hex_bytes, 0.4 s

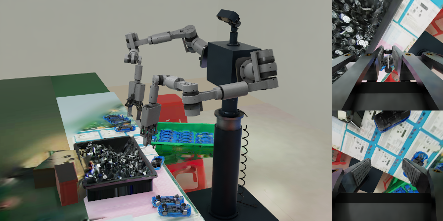R -183 748 1942, -12 99 -12, -71 0 70, 67. L -94 766 1647, -14 99 4, 62 5 78, 18. Camera 888, 0 34 94, 100 0 0

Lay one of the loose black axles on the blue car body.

8008008008008008002635D996B8E1789746625FFF
